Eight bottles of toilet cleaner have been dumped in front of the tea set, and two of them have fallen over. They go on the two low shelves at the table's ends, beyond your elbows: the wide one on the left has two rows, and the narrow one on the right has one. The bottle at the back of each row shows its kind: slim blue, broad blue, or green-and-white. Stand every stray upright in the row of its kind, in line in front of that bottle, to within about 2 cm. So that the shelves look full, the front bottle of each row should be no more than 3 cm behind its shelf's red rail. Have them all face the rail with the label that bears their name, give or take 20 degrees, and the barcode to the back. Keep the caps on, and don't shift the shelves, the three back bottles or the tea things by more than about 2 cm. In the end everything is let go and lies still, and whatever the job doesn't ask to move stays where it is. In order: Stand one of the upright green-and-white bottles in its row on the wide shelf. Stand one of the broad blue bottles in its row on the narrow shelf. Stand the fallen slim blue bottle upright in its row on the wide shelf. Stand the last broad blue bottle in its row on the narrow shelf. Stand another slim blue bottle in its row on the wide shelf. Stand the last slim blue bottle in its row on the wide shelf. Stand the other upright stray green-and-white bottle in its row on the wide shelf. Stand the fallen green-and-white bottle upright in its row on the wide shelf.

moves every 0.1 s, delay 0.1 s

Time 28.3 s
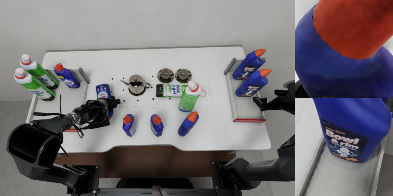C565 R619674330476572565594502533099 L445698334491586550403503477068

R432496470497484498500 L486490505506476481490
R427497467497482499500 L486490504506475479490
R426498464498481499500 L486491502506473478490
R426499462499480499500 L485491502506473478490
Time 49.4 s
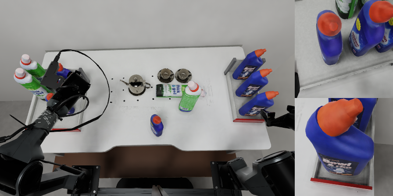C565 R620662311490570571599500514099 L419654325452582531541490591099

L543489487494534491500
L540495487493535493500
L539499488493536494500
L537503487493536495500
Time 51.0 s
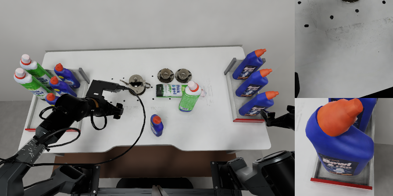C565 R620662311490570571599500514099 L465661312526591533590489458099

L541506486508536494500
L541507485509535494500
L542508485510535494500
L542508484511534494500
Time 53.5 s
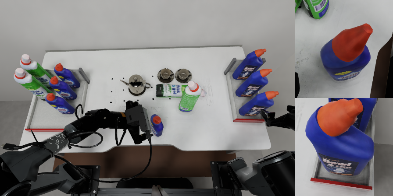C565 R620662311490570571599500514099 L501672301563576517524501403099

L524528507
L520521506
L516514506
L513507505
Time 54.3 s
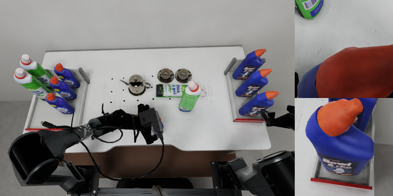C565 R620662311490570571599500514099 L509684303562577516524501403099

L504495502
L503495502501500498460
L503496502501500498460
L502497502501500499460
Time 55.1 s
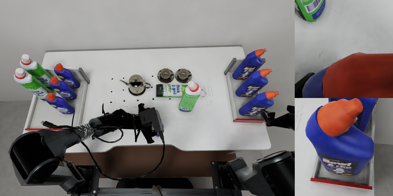C565 R620662311490570571599500514099 L510683304562576517525501403066

L501490501501501499490
L501485501
L501480501
L502473501
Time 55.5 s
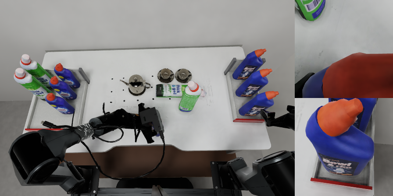C565 R620662311490570571599500514099 L509683303561578516524502403066

L502466502501499497490
L502466502501499497490
L501467502502499497490
L501475501502499497490
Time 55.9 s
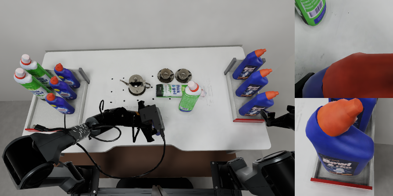C565 R620662311490570571599500514099 L509676303561578515523501403066

L501482501501499497490
L502486502501499497490
L503486502502499497490
L503486503502499497490
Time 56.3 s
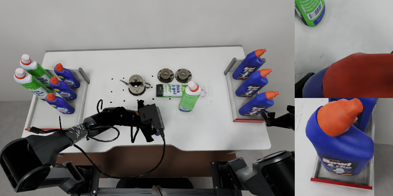C565 R620662311490570571599500514099 L509675303561578515523500403066

L503487503502499497490
L502488502502500497490
L501493501
L501497500
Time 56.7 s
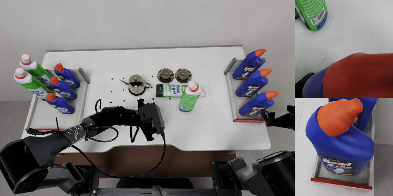C565 R620662311490570571599500514099 L510672304563576517524502403066

hold
hold
R494502498496499501500 L490499504499499500490
R487503496492498502500 L480499507499498501490
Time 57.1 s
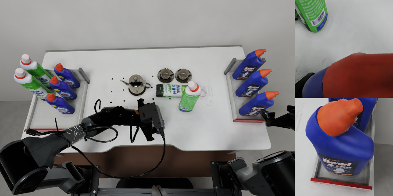C565 R619663311489571569599501514099 L509671304563576516524501403066

R474504491483498503500 L459498513498496502490
R465505487477497503500 L442498518498494502490
R458503487474498501500 L429499518497492502490
R456501489474499499500 L423499516497490502490
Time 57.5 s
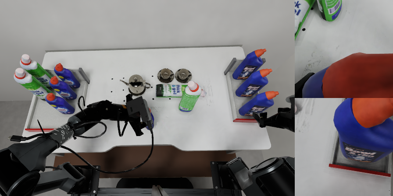C565 R606665307484586549598508518099 L490668311561576522532501405066

R455497496479500497500 L421499513497487501490
R456494501483502495500 L420499510497485501490
R457492508490503493500 L420500505497483500490
R458490513495504492500 L420500501497481500490
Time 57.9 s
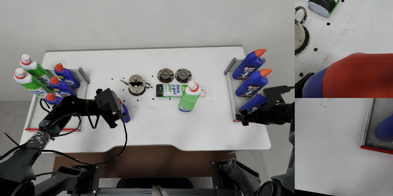C565 R589664307488595530598507519099 L461666318554577534551502414066

R457488517501505492500 L421502497497478500490
R457486522507506492500 L421502494497476500490
R455483524513507494500 L421503489497474500490
R453481526516507496500 L422504485497473500490
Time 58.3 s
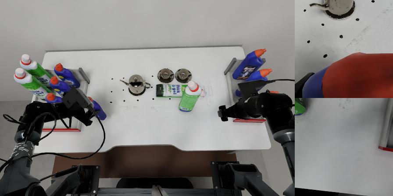C565 R575662310496595531599499516099 L435664318542577548573503431066

R449479525519507499500 L423506482498473500490
R446478525521506502500 L424507481499473500490
R445479523522505505500 L432512487500477498490
R445480521522503507500 L441517493501481496490
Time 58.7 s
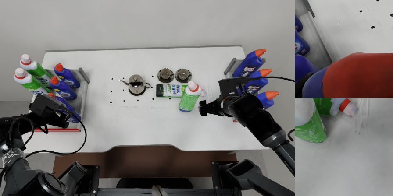C565 R558656316499587550599495509099 L407664313521577560591507459066

R454482517518502507500 L459521501501488494490
R464485514514501506500 L472522507501493493490
R478490510509500504500 L486517507501497494490
R487494508505499502500 L495511504501498495490
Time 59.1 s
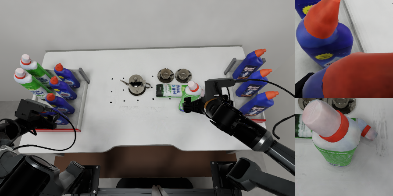C565 R546651319496578563600500506099 L396670314518576562595504468066

R492496506503498501500 L500506501500499496490
R494497506 L502505500500499496490
R494497506 L503506500499499496490
R494497506 L503506500499499496490
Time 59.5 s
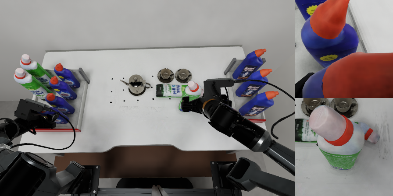C565 R546651320495577564600501506099 L395670314518575563595504469066

R496498505 L503505499499500496490
R498498503 L502504499
L503503499
L503501499
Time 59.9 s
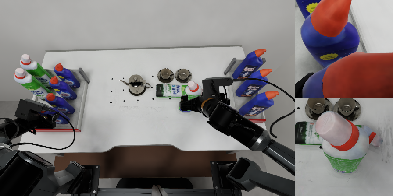C565 R545650320494576564600501507099 L395671314519575563595502469066

L503501499
L502500500
L502500500
hold
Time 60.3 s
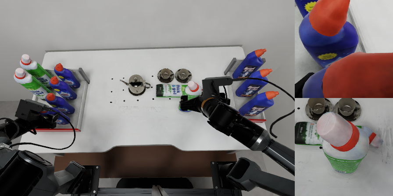C565 R545650320494576564600501508099 L395671314520575563595501469066

hold
hold
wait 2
R499508507 L500508499
R499516514 L500515499499500500490
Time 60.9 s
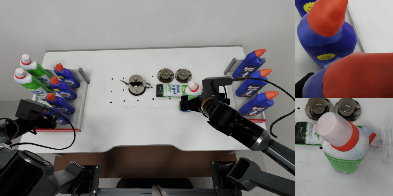C565 R544651321494576564600501508099 L396672314521575563595500468066

R499529523 L500519499
R501539529500501499500 L497520500
R501538528 L496516500
R500533524 L496513500
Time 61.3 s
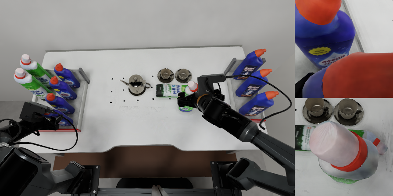C565 R544661330495576565600500509099 L396677314522575562595499468066

R500523517 L497508500
R501517512 L497504500
R502511505 L498502500499500501528
R503507501 L498502500499500501528
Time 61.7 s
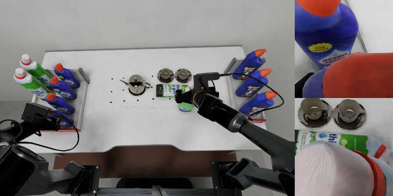C565 R543667335494576565600500509099 L396679314521575563595499469079

R503504499 L498502500500500501523
R504504498 L499503498499500501505
R504504498 L500504498
R503504498 L500504498
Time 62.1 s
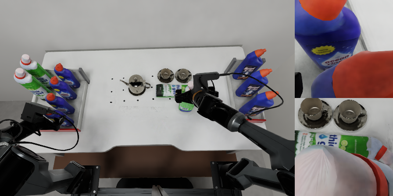C565 R543667335494576565600500509099 L396678314521575563595500469092

R502503499 L500503498
R502502499499501500460 L498497493
R501501499499501500460 L498491489
R501501499499500500460 L496481483
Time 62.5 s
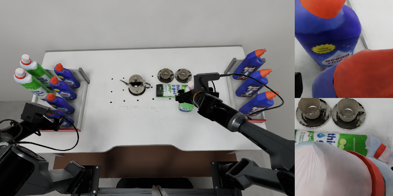C565 R544667335495576565600500508066 L395679313520576562595500469092

R500501499499500500460 L494472478
R500501499500500500460 L493467476
R500501499500500500460 L494466475499500501500
R499494500 L496472479
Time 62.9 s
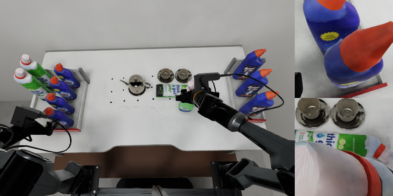C565 R544667335495576565600500507065 L392669306520576563595501469092

R499487500 L498477483499499501500
R499478500 L500486489
R499468501 L501492494
R499462503504499501490 L501495497
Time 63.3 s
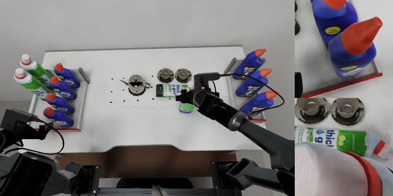C565 R545667333498580560600499506065 L391665302518576562595501470092

R497456506506498503490 L500496498
R494459508508498504490 L500496498
R494466508508498504490 L501496498
R496472507508499503490 L501497499
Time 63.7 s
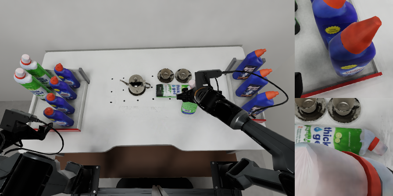C565 R545663333498580559600498506065 L391664302518576562595501470092

R496474507508499503490 L501498499
R496474507508499504490
R496474508508499504490
R496477507507499503490
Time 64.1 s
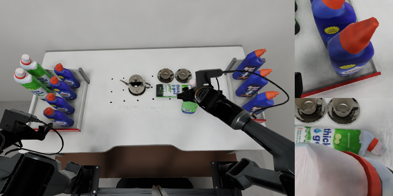C565 R545660333497579561600499506065 L391664302518576562595501470092

R497484506505499502490
R498492503503499501490
R499498501
hold
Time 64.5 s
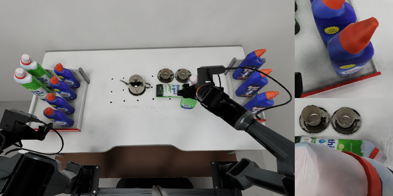C565 R544657335496576564600500506065 L391664302518576562595501470092

hold
hold
hold
hold
hold
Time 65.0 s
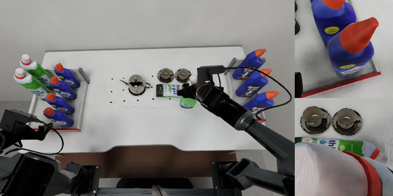C565 R544656335495576565600501507065 L391664302518576562595501470092

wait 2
R494501497499496499490
R487500494499491499490
R472500488499481499490
R459499482498474500490
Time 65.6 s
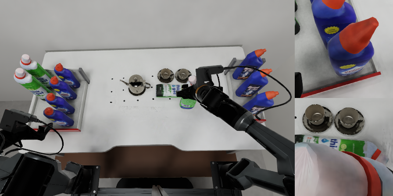C565 R541656334491577564599499515065 L391664302518576562595501470093

R449499477499468501490
R444499474499465501490
R442498472500464501490
R441498470501463501490
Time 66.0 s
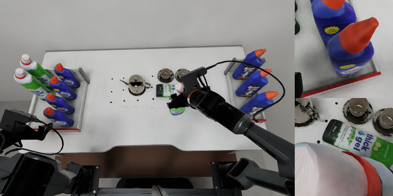C565 R523657323466578553584499555065 L391664302518576562595501470093

R440500469501463502490
R440502468501463502490
R442504468501465503490
R444505468501467503490
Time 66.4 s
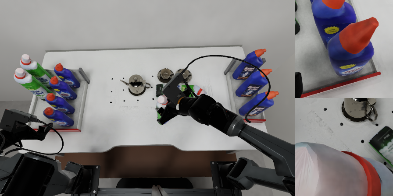C565 R507658313450578537558498582065 L391664302518576562595501470093

R455504475501475504490
R465502481500482504490
R478500490500490504490
R486498497500496503490
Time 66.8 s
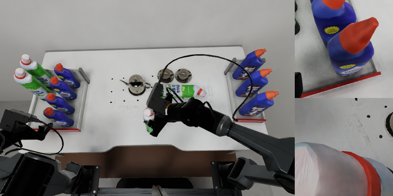C565 R497661305441578523535498594065 L391664302518576562595501470093

R491497501499499503490
R492497502499501503490
R493497501499501503490
R493497501498501503490
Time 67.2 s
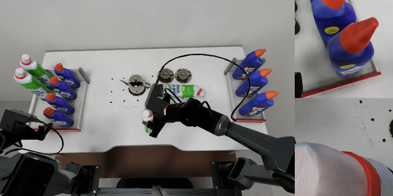C565 R496660305441577523534498594065 L391664302518576562595501470093

R494498501498501503490
R496498501
R498499500
hold
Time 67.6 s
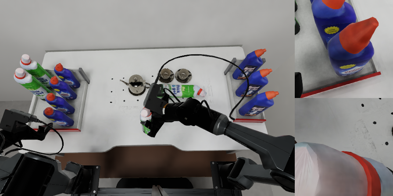C565 R494660305439576522534500594065 L391664302518576562595501470093

hold
hold
R500507500500502500490 L503496503501503503507
R499514500500504500490 L507492506502505505507
R500519500499504500490 L515482513504511511500
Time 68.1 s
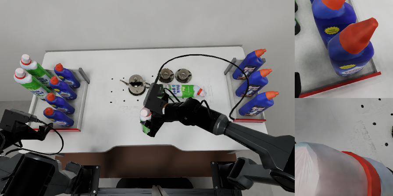C565 R494660306439575524536500593065 L392663302517576562595503469099

R501523499499503499490 L523475519505517515500
R502520498 L534471522507521517500
R501516497 L541470523509524517500
R501510497 L554477520508527511500
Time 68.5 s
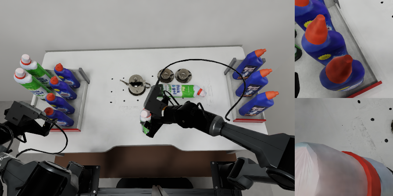C565 R494666306440576525539500592065 L403653309518575564584522450099

R501506497 L563484518507528506500
R502504497500499499528 L571492514504530499500
R502504497499499499528 L575497510501530495500
R502505497499499498522 L576500505498530492500
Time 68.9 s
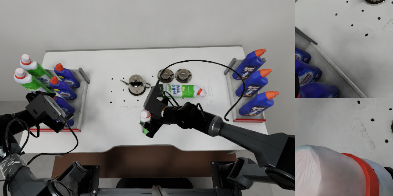C565 R492664307437573528539499592090 L429649314540573556557528422099

R506513492497498496500 L575502502496530490500
R512509489496498494500 L573504499494529489500
R518503487496498494500 L572505497493529489500
R524491485496499495500 L572505494492530490500
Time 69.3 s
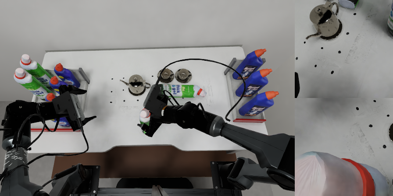C565 R494662305438574526538500593092 L454651312564570532527518406099

R528482485497499496500 L571505492491530491500
R535474484497500496500 L568505490491528493500
R540468483497500496500 L566505488492526494500
R545469487497504496500 L552504489493520495500
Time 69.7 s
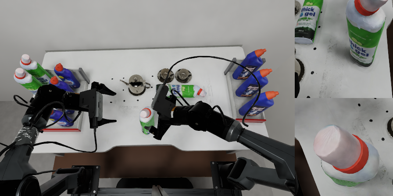C565 R503653301438574525537500593092 L474652309573568506499510401099

R548472491497507497500 L539503492494514496500
R542484496496509497500 L523502497496507497500
R535492499496508496500 L512502499497503498500
R521499499497505496500 L506502500
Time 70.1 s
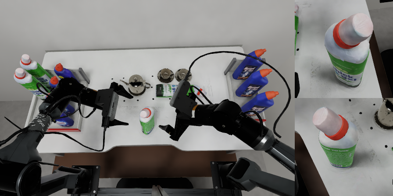C565 R516644300440575529545502589092 L483653307575566495487507401099

R512503499498502497500 L505501500
R506504499498501497500 L505501500
R505505500498501497500 L504501500
R505505499498501497500 L503501501
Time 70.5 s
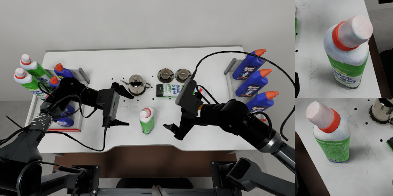C565 R518643300441575529546502589092 L484653307575565494487506401099

R504505499 L502501501
R503504500
R502503500
R501502500
